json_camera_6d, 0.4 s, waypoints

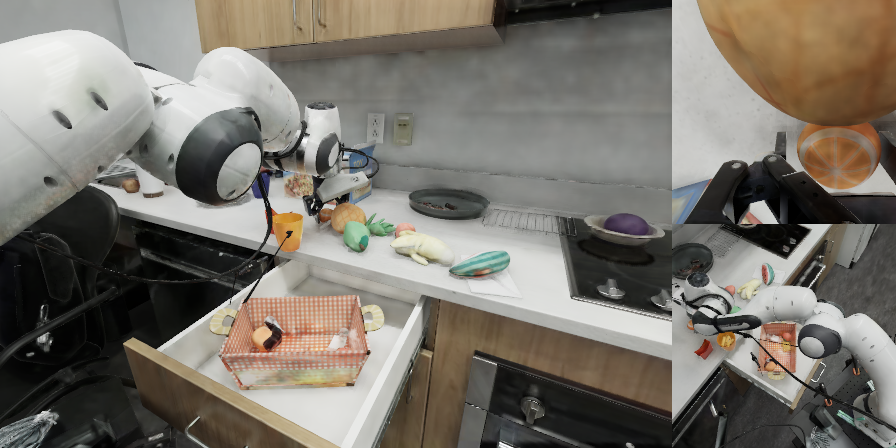R -24 -22 992, 3 73 68, -87 35 -34, 68. Camera 556, -1 -93 -36
{"arm": {"position": [-0.024, -0.022, 0.992], "rotation": [0.486, 0.588, -0.647, -0.873, 0.352, -0.336], "gripper": 0.068}}

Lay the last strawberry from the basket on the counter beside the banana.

{"arm": {"position": [-0.026, -0.076, 0.953], "rotation": [0.534, 0.520, -0.667, -0.844, 0.368, -0.389], "gripper": 0.068}}
